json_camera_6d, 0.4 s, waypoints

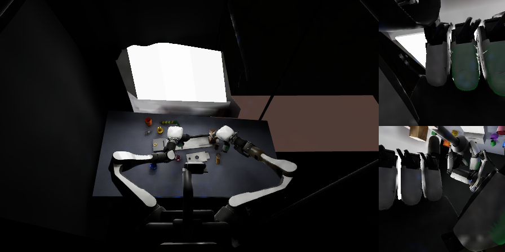R 183 108 1330, -57 53 63, 47 84 -29, 90, tips 25 133 71, 28 16 79, 19 75 5, 35 73 -7, 50 72 -24. L -53 79 1381, 68 9 73, -11 -97 22, 51, tips 37 -117 67, 38 -40 71, 19 -76 8, 34 -74 -5, 46 -74 -24. Camera 1294, 1 -54 -84
{"right": {"position": [0.183, 0.108, 1.330], "rotation": [0.676, -0.131, 0.725, 0.468, 0.837, -0.285], "gripper": 0.090, "thumb": [0.025, 0.133, 0.071], "index": [0.028, 0.016, 0.079], "middle": [0.019, 0.075, 0.005], "ring": [0.035, 0.073, -0.007], "little": [0.050, 0.072, -0.024]}, "left": {"position": [-0.053, 0.079, 1.381], "rotation": [-0.727, 0.229, 0.647, -0.111, -0.970, 0.217], "gripper": 0.051, "thumb": [0.037, -0.117, 0.067], "index": [0.038, -0.040, 0.071], "middle": [0.019, -0.076, 0.008], "ring": [0.034, -0.074, -0.005], "little": [0.046, -0.074, -0.024]}}

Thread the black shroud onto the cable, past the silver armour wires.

{"right": {"position": [0.183, 0.108, 1.330], "rotation": [0.676, -0.131, 0.725, 0.468, 0.836, -0.285], "gripper": 0.095, "thumb": [0.025, 0.132, 0.071], "index": [0.028, 0.016, 0.079], "middle": [0.019, 0.075, 0.005], "ring": [0.035, 0.073, -0.007], "little": [0.050, 0.072, -0.024]}, "left": {"position": [-0.044, 0.077, 1.381], "rotation": [-0.730, 0.219, 0.647, -0.103, -0.972, 0.213], "gripper": 0.042, "thumb": [0.037, -0.117, 0.067], "index": [0.038, -0.040, 0.071], "middle": [0.019, -0.076, 0.008], "ring": [0.034, -0.074, -0.005], "little": [0.046, -0.074, -0.024]}}
